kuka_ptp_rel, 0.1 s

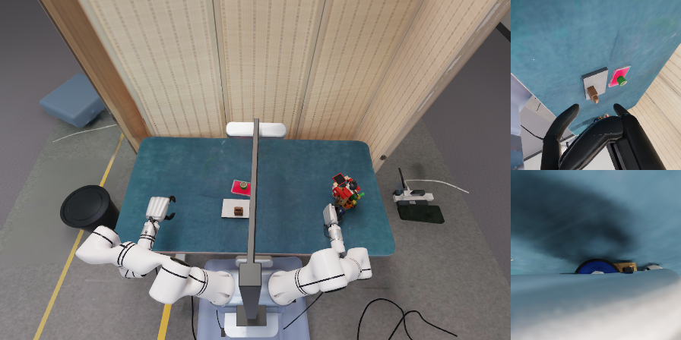R joints 15 -106 12 -41 -85 69 281, 405 -464 30, 38 -60 -71, 87 50 5, 30, tips -25 95 123, -43 119 146, -35 73 84, -48 74 69, -61 80 56. L joints -29 -61 18 -107 73 95 14, 349 352 213, 31 -64 -70, 90 -4 44, 45, tips 30 87 121, 52 128 139, 44 73 82, 57 75 69, 70 80 55. Camera -156 -2 1303, 54 -1 -84, -1 -100 1

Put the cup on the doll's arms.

R: PTP_REL {A1 -0.62, A2 -0.03, A3 0.05, A4 -2.01, A5 0.11, A6 0.39, A7 -1.83}
R: GRIP(37.2)
L: GRIP(49.9)
